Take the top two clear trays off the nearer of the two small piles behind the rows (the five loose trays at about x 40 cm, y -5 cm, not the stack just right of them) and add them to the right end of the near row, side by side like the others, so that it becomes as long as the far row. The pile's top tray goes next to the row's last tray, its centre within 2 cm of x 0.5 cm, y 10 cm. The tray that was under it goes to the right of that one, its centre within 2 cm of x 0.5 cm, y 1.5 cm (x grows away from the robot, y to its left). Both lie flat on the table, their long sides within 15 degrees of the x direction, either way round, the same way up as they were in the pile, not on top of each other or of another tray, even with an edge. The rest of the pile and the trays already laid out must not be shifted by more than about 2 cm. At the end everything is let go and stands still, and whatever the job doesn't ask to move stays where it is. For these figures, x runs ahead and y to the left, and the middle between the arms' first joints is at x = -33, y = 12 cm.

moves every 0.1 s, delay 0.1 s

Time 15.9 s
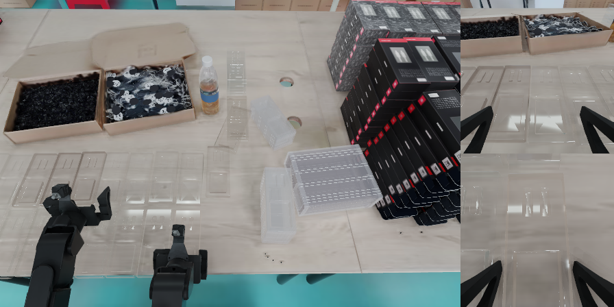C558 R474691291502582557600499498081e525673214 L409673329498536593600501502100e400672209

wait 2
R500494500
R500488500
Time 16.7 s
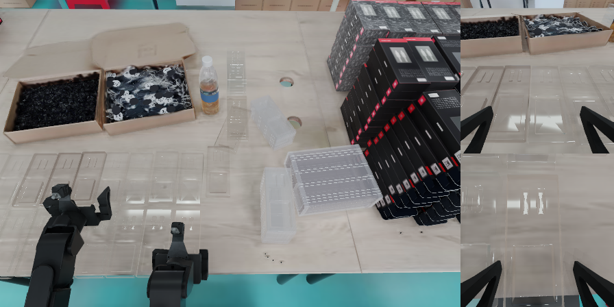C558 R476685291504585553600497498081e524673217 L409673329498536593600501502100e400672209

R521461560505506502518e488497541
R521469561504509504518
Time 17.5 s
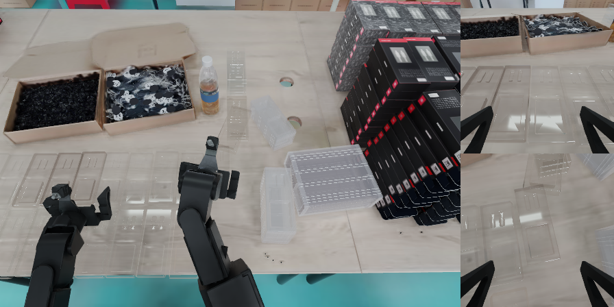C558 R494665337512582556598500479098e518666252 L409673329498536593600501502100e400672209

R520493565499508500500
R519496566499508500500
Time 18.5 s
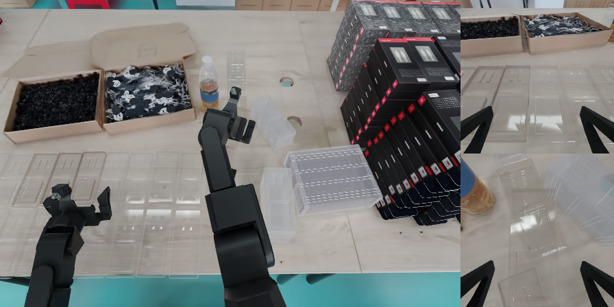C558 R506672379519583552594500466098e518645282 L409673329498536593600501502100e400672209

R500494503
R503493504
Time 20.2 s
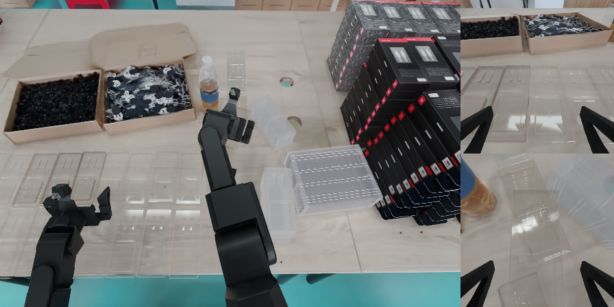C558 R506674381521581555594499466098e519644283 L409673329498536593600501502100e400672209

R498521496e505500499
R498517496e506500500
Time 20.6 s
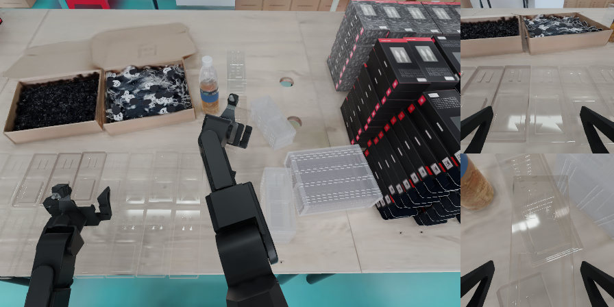C558 R505679380518582554594501467098e520644283 L409673329498536593600501502100e400672209

R502506497
R500506497
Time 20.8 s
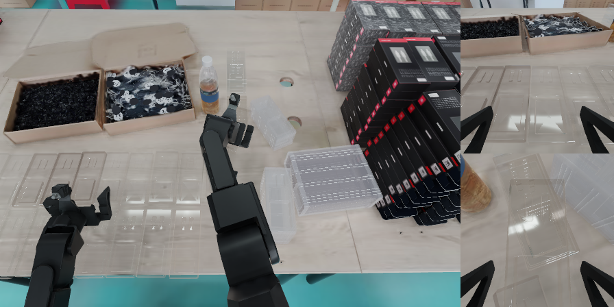C558 R506679381519582554594500467098e520644283 L409673329498536593600501502100e400672209

R499506497
R499506497
R499506497
R499505498
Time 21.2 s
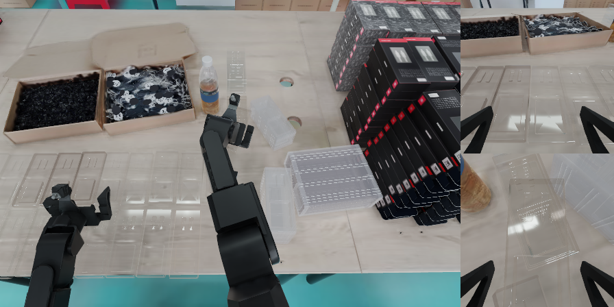C558 R506679381519582554594500467098e521644283 L409673329498536593600501502100e400672209

R499503499
hold
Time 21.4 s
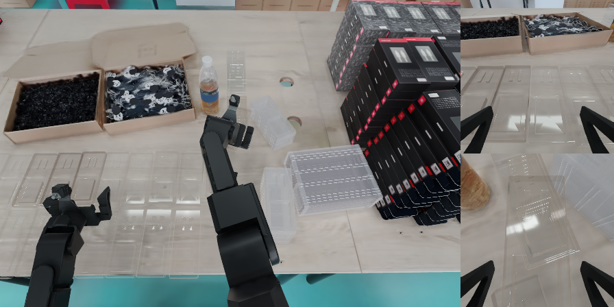C558 R506680380519582554594500467098e521644282 L409673329498536593600501502100e400672209

hold
hold
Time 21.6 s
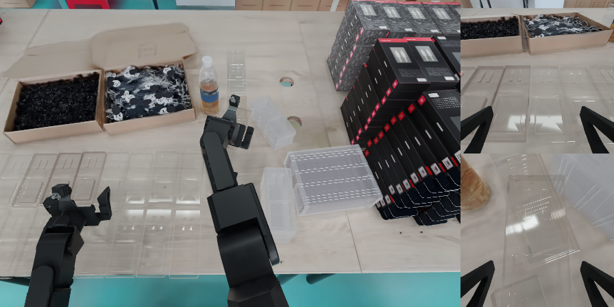C558 R506680380519582554594500467098e521644282 L409673329498536593600501502100e400672209

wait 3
R500499500500500500460
R500500500500500500460
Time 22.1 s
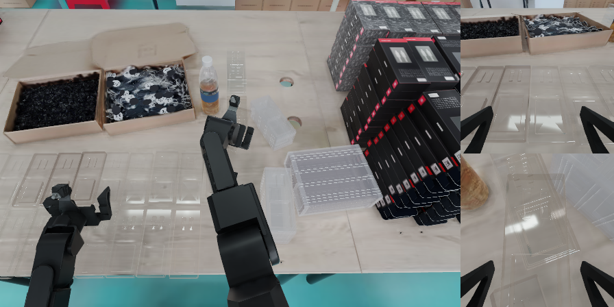C558 R506680380519582554594500467091e521644282 L409673329498536593600501502100e400672209

R500499500500500500474
R501499500500500500489
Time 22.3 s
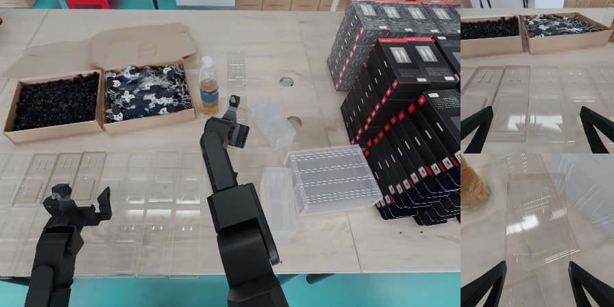C558 R506680380519582554594500467070e521644282 L409673329498536593600501502100e400672209

R500500500500500500489
R500499500500500500489
R500493500
R500486500
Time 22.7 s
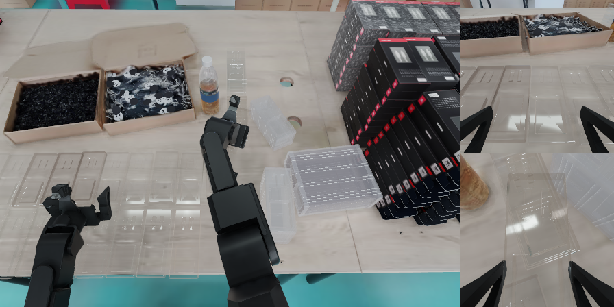C558 R506680380519582553594500467070e521644282 L409673329498536593600501502100e400672209

R499478498
R500471496
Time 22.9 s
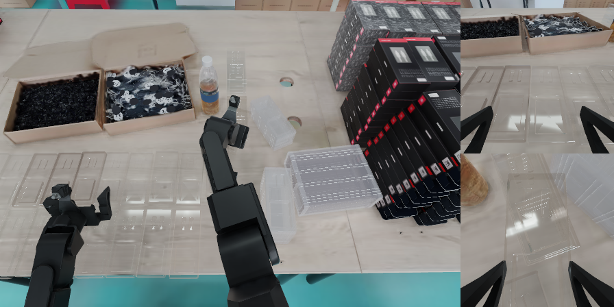C558 R505679379519584552594499467070e521644282 L409673329498536593600501502100e400672209

R502478499504500499490
R502490501503500499490
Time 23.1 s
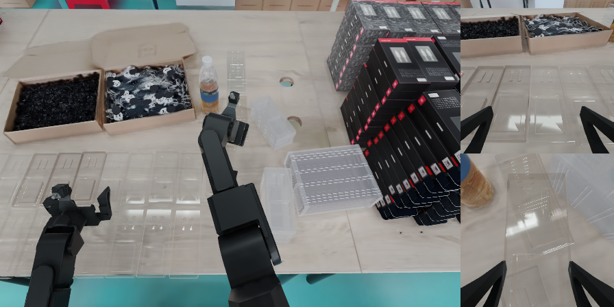C558 R505674378519583552594500467070e521644282 L409673329498536593600501502100e400672209

R501497500e505499501
R501497500
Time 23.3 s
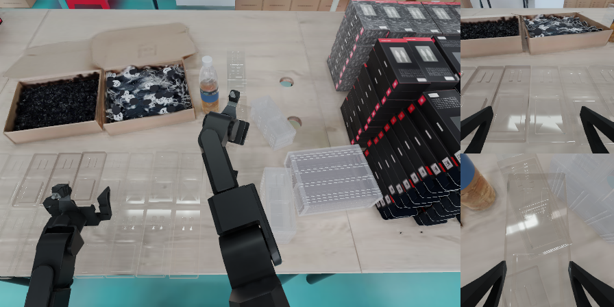C558 R505673378519583553594500467070e522644282 L409673329498536593600501502100e400672209

R502496501
R502495501
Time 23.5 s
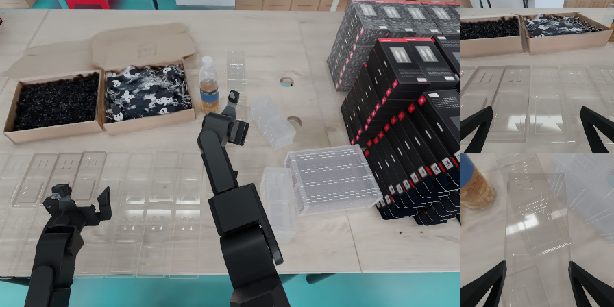C558 R505674378519583553594499467070e522644282 L409673329498536593600501502100e400672209

R501496501
R501497501
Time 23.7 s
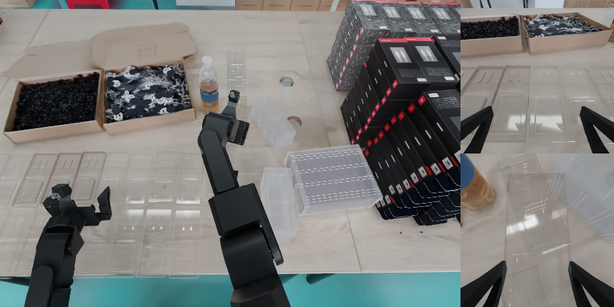C558 R506673378519582553594499467070e522644282 L409673329498536593600501502100e400672209

hold
hold
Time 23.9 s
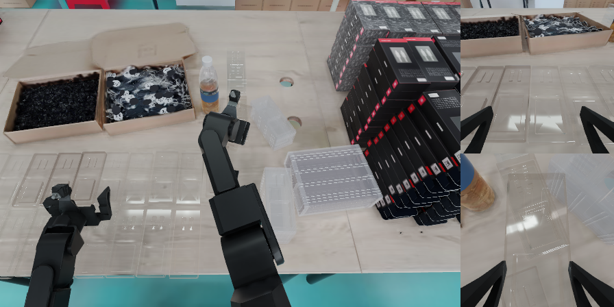C558 R506673378519582554594499467070e523644282 L409673329498536593600501502100e400672209

hold
hold
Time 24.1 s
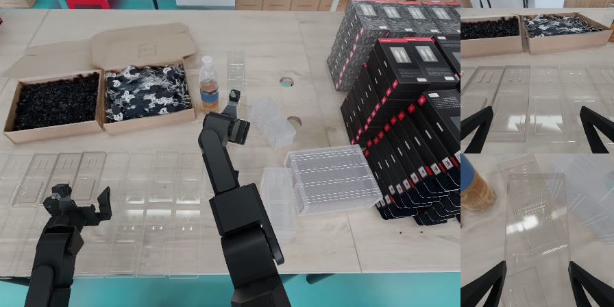C558 R506673378520582554594499467070e523644282 L409673329498536593600501502100e400672209

hold
R498499491
R497499482
R494500471501498500490
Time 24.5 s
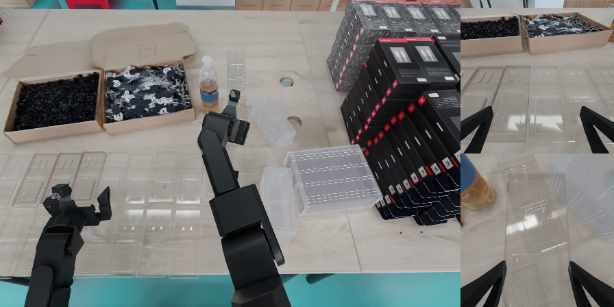C558 R506672376519582554594500467070e523645281 L409673329498536593600501502100e400672209

R493501464500496500490
R492497457501494500490
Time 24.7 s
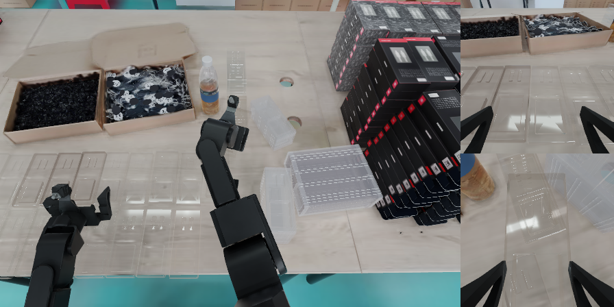C558 R504672370519583553595499468070e525649277 L409673329498536593600501502100e400672209

R491492452502492500490e522522469
R490493444503491501490e524523463
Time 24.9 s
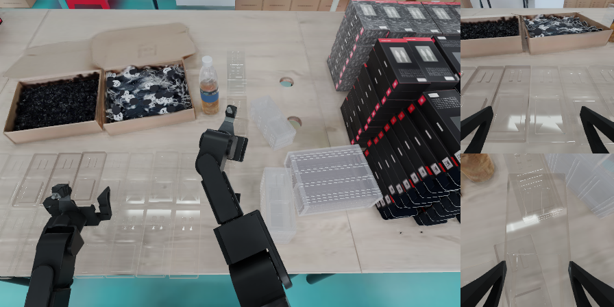C558 R503672361517583553596499472070e528654271 L409673329498536593600501502100e400672209

R490495440503490500490
R490499436502490501490
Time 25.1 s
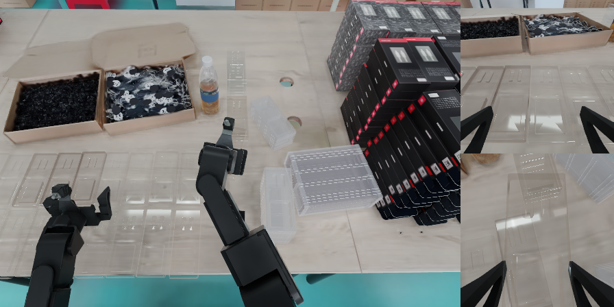C558 R502672349514583554597499478070e533658263 L409673329498536593600501502100e400672209

R491501436501490501490
R494502437502491501490
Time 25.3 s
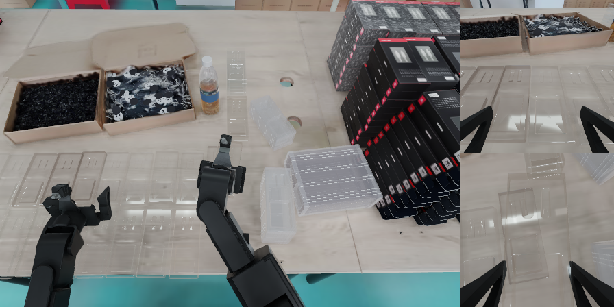C558 R500673336509583555599499484070e537663254 L409673329498536593600501502100e400672209

R494504437502491501490
R495506435501491500490
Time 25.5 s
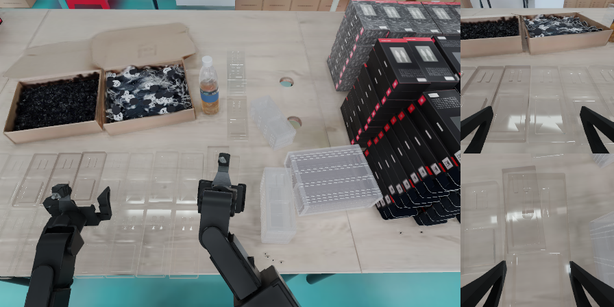C558 R499674324506582556599500490070e541666244 L409673329498536593600501502100e400672209

R495507435500491500490
R496510441500494501490e506508442
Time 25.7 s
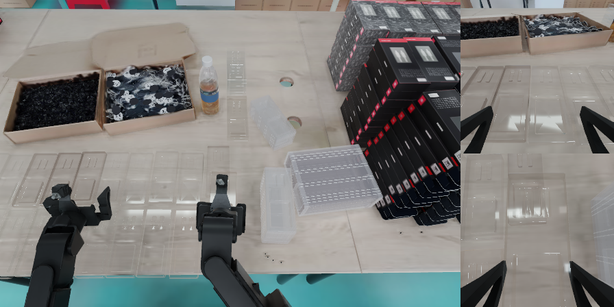C558 R499675311503582557600499496070e545668234 L409673329498536593600501502100e400672209

R496513447e498507441
R497522461
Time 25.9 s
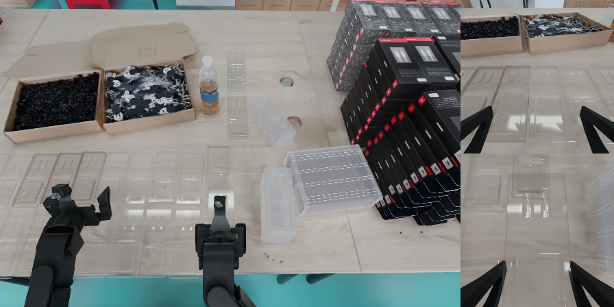C558 R498678299501582557600498500070e547669223 L409673329498536593600501502100e400672209

R495526475
R496526489
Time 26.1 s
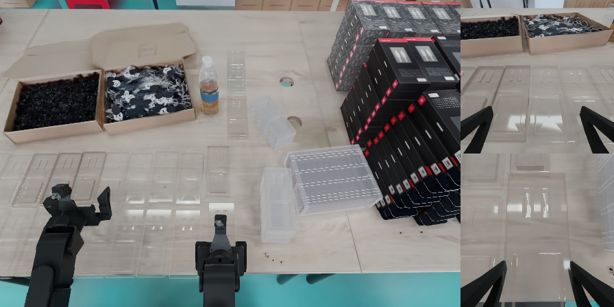C558 R498681293500581558600500500070e547669214 L409673329498536593600501502100e400672209

R498530493497500499490
R500525496497500499490
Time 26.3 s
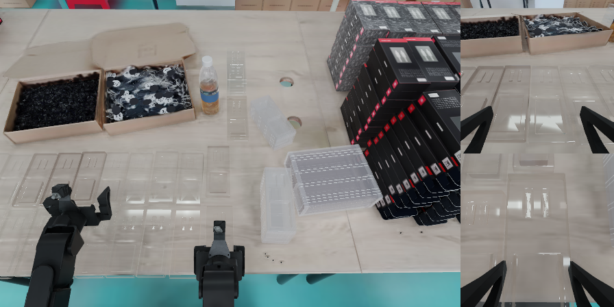C558 R497685292499580559600501500070e547669211 L409673329498536593600501502100e400672209

R500518497497500499490
R501512498497501499490
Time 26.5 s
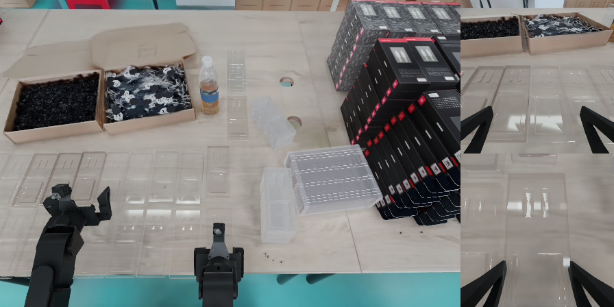C558 R497688291499581559600501500070e547669210 L409673329498536593600501502100e400672209

R501510498497501499490
R500507498
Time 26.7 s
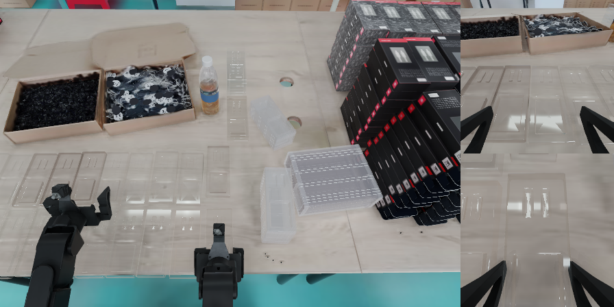C558 R497688291499581559600501500070e547669210 L409673329498536593600501502100e400672209

R501507499
R500507499
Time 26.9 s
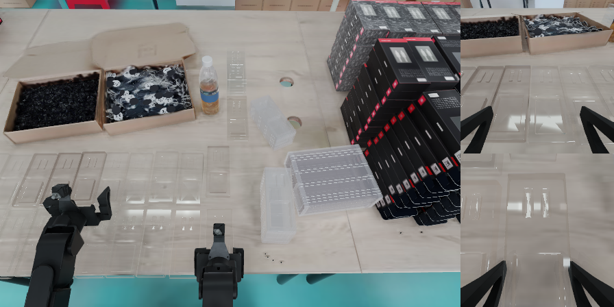C558 R497689291500581558600500500070e547669210 L409673329498536593600501502100e400672209

R501505499
R500503499
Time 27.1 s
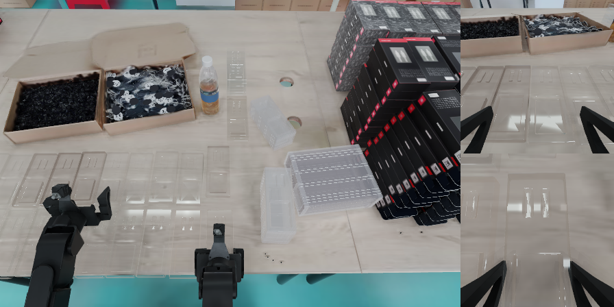C558 R497690291500582558600500500070e547669210 L409673329498536593600501502100e400672209

hold
hold
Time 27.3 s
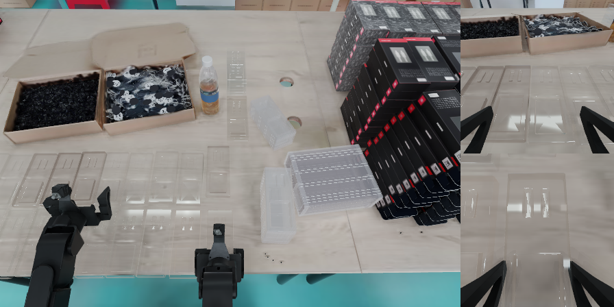C558 R497690291500582557600500500070e547669210 L409673329498536593600501502100e400672209

hold
hold
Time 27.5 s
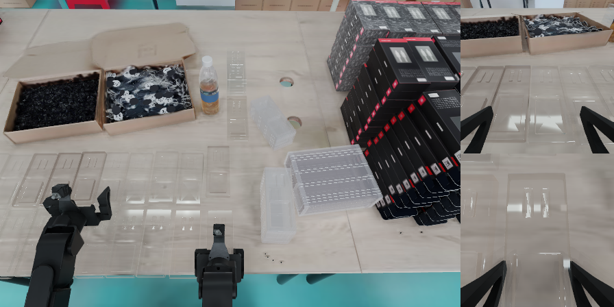C558 R497690291500582557600500500070e547669210 L409673329498536593600501502100e400672209

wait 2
R500500500500500500514
R500500500500500500513
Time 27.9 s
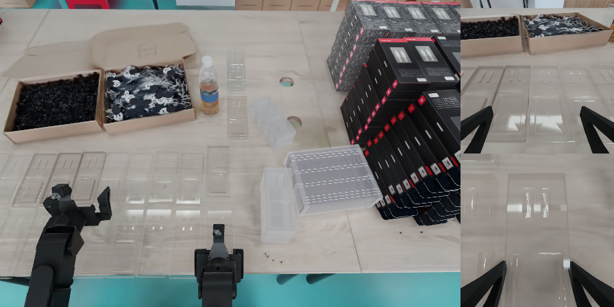C558 R497690291500582557600500500071e547669210 L409673329498536593600501502100e400672209

R500500500500500500510
hold
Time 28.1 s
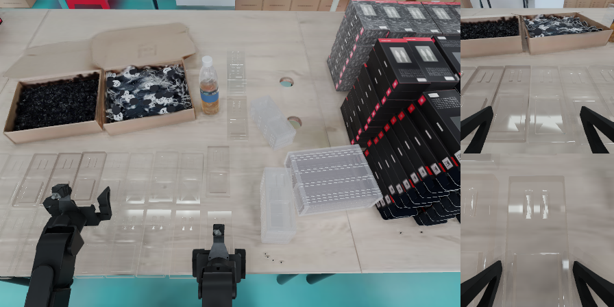C558 R497690291500582557600500500081e547669210 L409673329498536593600501502100e400672209

hold
hold
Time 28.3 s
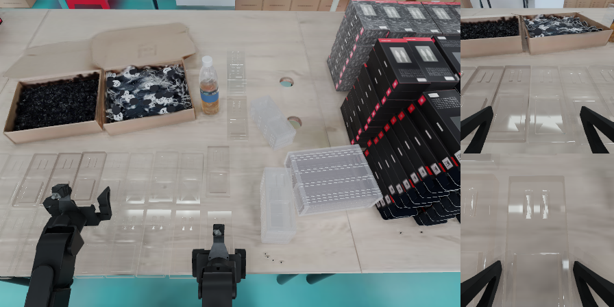C558 R497690291500582557600500500081e547669210 L409673329498536593600501502100e400672209

R500492500
R500484500
R499468501
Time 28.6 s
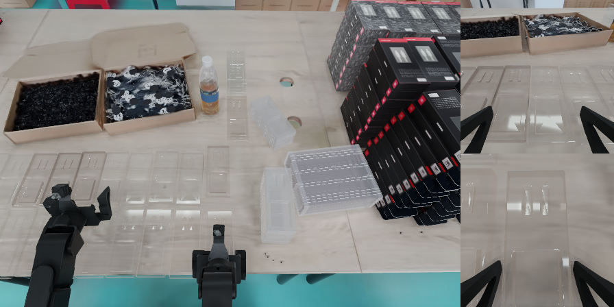C558 R498691290501584555600499500081e547669210 L409673329498536593600501502100e400672209

R498454500504499502500
R496451501506499503500
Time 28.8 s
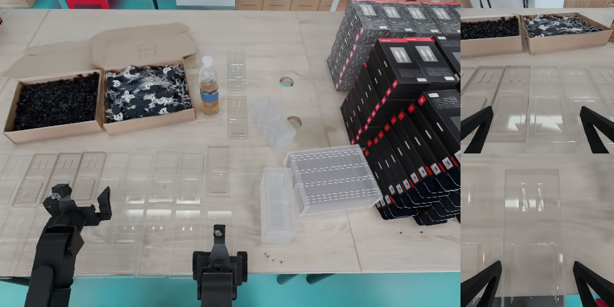C558 R498686288503585553600498499081e546669210 L409673329498536593600501502100e400672209

R497455499505499502500e486504500
R495472499503499502500e487504497
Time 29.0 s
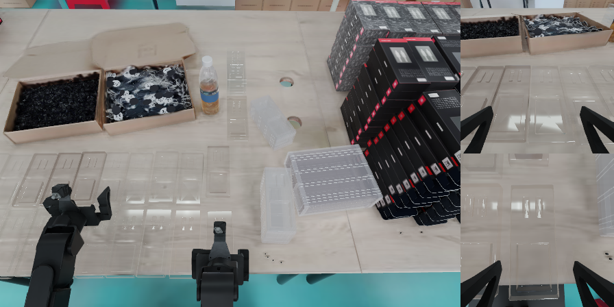C558 R498679288502584554600497500081e545670211 L409673329498536593600501502100e400672209

R500484502504502503500
R503494501
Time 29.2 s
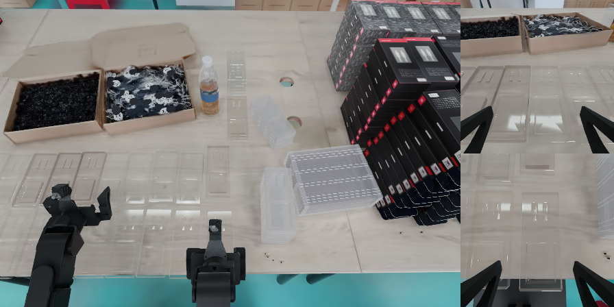C558 R496674288500583555600500501081e542671211 L409673329498536593600501502100e400672209

R504495500
R504494501
R504495501
